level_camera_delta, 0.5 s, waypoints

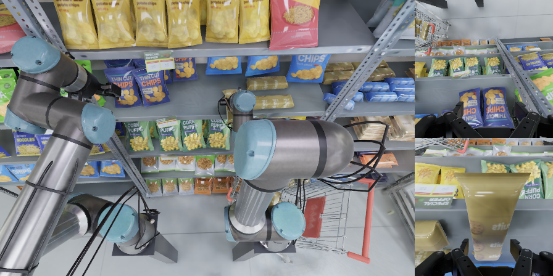R 127 825 722, -3 76 65, -100 -1 -4, 72. L -343 569 521, 1 89 45, -100 1 1, 88. Camera 877, 1 85 53, 100 -1 0

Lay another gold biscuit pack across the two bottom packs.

R501504500500500500492
